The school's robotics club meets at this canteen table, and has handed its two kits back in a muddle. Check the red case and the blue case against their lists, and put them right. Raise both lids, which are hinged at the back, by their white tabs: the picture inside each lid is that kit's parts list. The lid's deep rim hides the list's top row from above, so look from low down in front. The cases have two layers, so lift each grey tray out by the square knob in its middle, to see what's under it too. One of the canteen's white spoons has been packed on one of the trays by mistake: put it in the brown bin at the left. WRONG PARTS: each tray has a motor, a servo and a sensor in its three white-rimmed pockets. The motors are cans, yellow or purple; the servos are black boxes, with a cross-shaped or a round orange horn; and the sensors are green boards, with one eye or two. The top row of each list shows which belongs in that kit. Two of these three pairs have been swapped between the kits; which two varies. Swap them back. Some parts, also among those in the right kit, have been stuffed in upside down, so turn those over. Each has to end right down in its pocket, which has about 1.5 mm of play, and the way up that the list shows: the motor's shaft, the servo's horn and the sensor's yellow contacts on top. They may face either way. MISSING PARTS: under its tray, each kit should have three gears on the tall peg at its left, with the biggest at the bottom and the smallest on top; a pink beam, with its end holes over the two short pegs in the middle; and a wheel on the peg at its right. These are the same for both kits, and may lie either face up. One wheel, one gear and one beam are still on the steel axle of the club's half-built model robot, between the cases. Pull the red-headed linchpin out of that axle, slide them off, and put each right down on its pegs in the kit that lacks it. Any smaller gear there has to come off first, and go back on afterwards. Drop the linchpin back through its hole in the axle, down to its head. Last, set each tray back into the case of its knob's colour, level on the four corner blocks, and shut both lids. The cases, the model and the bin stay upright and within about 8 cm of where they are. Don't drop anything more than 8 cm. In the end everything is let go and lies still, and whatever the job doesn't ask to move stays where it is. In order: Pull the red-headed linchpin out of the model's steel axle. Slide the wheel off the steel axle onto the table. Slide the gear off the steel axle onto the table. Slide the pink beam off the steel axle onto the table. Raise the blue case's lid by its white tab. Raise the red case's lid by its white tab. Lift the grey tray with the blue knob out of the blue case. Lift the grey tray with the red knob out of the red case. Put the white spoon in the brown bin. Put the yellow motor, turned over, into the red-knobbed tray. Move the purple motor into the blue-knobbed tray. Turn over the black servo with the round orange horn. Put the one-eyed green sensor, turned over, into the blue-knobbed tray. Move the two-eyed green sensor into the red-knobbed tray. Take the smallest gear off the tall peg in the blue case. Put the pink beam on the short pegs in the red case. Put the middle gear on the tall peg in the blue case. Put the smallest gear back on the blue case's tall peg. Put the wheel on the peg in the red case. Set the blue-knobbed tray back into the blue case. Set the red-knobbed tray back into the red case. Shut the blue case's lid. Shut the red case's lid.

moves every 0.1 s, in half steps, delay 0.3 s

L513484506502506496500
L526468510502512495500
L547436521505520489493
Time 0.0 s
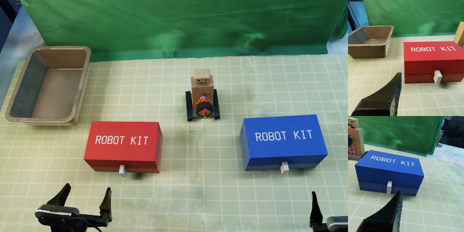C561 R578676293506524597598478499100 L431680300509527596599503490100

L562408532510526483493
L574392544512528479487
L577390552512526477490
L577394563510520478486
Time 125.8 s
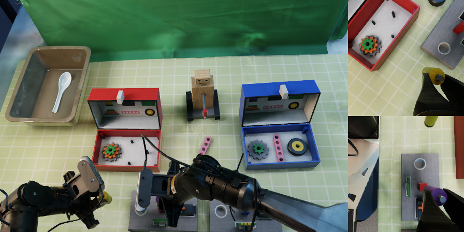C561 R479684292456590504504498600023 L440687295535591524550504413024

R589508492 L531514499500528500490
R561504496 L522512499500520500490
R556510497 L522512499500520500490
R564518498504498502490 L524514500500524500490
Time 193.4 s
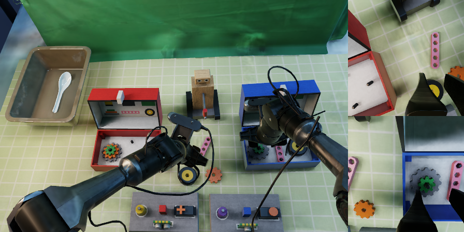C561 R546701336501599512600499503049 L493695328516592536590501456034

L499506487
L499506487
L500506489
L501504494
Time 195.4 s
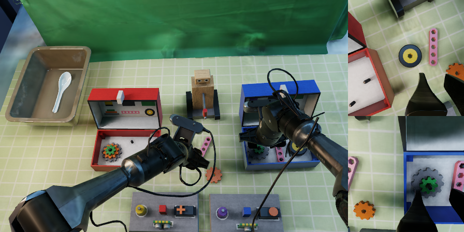C561 R545704335500599512600499503049 L493696326516593534590501456034

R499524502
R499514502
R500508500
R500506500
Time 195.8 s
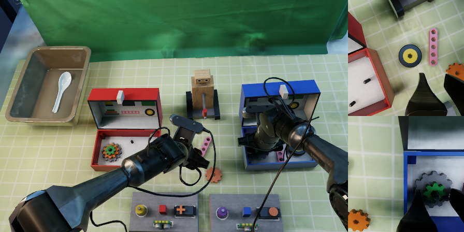C561 R545710335500599512600499503049 L493696326516593534590501456034

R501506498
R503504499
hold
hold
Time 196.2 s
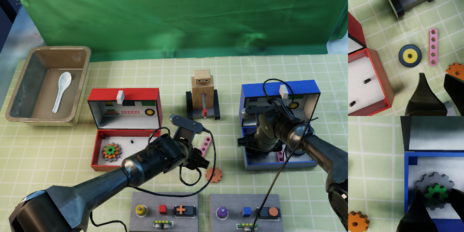C561 R545711336500599512600499503049 L493696326516593534590501456034

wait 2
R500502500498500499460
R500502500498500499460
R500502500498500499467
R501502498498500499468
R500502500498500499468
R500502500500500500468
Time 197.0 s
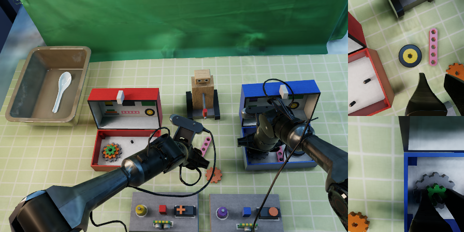C561 R545711336500599512600499503033 L493696326516593534590501456034

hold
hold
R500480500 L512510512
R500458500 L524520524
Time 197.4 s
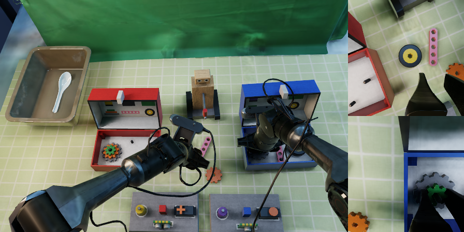C561 R545711336500599512600499503033 L493696326516593534590501456034

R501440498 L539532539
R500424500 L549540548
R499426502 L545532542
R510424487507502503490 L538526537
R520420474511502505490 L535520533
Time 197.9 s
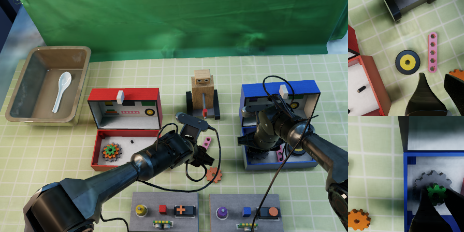C561 R545707335501599510600498503033 L498701331514593533590502456034

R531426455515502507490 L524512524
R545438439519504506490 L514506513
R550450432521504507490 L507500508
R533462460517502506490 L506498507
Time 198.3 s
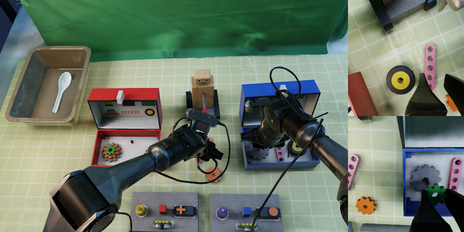C561 R549696330500599514600500502033 L504706335514594532590502455034

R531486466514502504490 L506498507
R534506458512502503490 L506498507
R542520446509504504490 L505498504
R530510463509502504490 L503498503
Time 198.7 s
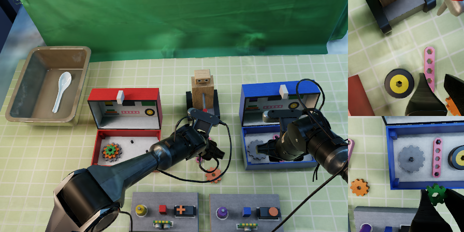C561 R554692322499598519600501500033 L504706336514593532590502455034

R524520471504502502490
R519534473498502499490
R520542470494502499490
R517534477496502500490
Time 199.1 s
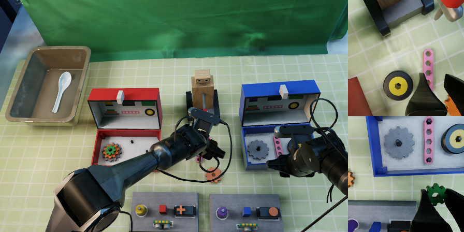C561 R560698314500598518600501498033 L504706336516593533589501455034

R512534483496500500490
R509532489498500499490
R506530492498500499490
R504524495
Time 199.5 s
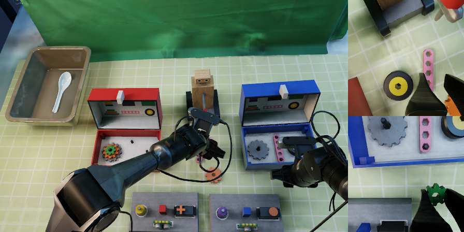C561 R563706308501599513600499497033 L504706336516593533589501455034

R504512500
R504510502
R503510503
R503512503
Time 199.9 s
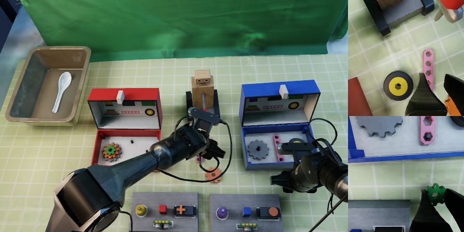C561 R564710307501599510600499497032 L504706336516593533589501455034

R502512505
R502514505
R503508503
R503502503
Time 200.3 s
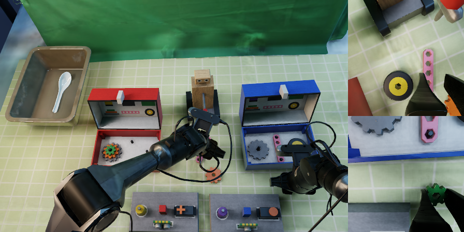C561 R564712307501599510600499497032 L504706336516593533589501455034

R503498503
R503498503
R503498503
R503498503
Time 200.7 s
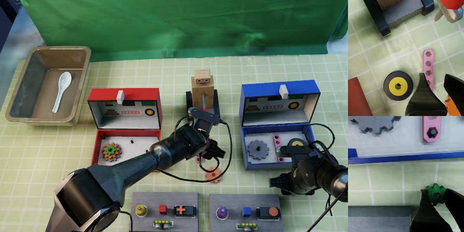C561 R564714307501599511600499497032 L504706336516593533589501455034

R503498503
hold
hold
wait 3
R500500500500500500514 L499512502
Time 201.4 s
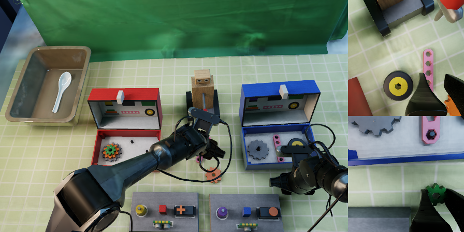C561 R564714307501599512600499497032 L504706336516593533589501455034

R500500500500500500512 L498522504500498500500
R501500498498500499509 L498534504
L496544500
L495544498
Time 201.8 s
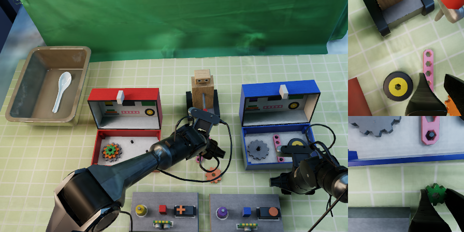C561 R564714307501599512600500496043 L505707337516593534590501455034

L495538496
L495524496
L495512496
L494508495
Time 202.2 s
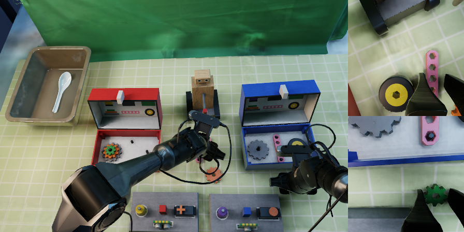C561 R564714307501599513600499497043 L505713337516593534590501456034

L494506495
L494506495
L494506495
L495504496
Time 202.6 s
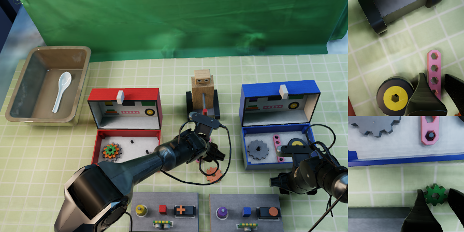C561 R564714307501599512600499497043 L505714337516593534590501456034

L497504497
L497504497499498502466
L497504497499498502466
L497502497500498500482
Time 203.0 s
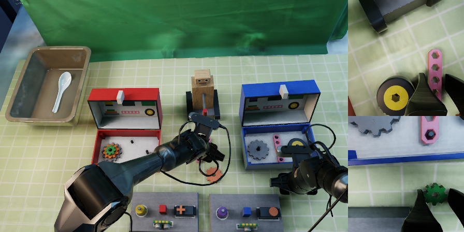C561 R564714307501599512600499497043 L505714337516593534590501456027

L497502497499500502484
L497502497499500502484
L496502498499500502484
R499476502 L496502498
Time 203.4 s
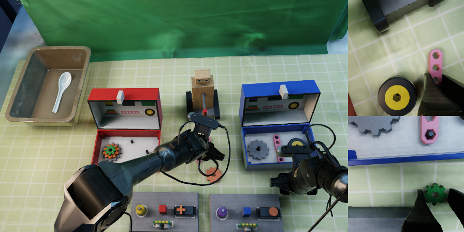C561 R564714307501599512600499496043 L504714337516593534590501457018

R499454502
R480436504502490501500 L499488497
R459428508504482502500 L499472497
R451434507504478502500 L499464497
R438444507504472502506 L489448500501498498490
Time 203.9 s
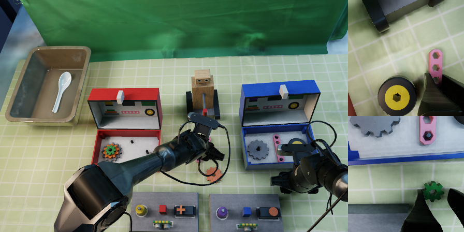C561 R564709307502599510600499497043 L504714337516593534590501457018

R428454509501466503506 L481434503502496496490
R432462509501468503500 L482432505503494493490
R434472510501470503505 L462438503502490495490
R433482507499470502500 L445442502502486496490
